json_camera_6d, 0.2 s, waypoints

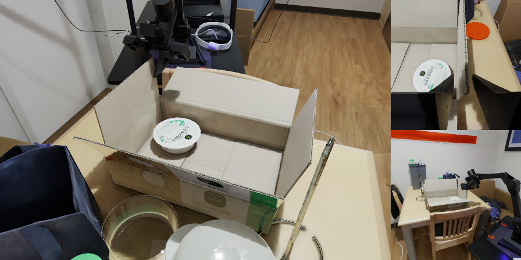R -126 -160 764, -26 96 -7, -94 -23 26, 29. Camera 562, -1 -76 -65
{"arm": {"position": [-0.126, -0.160, 0.764], "rotation": [-0.233, -0.129, -0.964, -0.939, -0.230, 0.257], "gripper": 0.029}}

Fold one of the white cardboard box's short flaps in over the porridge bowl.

{"arm": {"position": [-0.126, -0.154, 0.758], "rotation": [-0.236, -0.133, -0.963, -0.936, -0.235, 0.262], "gripper": 0.000}}
